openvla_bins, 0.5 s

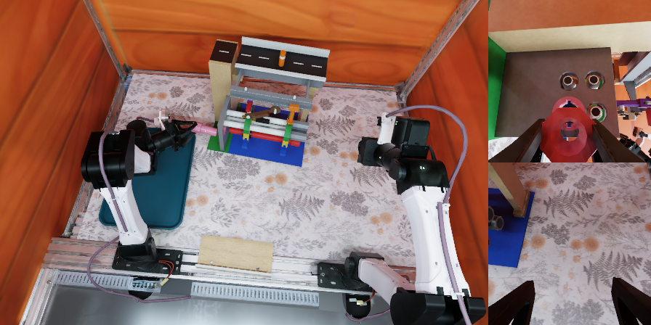R 348 -44 806, 4 -26 96, 100 7 -2, 59. L -169 -119 996, 86 -42 30, 10 -44 -89, 34. Camera 940, 2 -47 -88

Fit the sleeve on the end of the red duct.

128 128 128 128 128 128 168 134 129 135 128 139 125 0
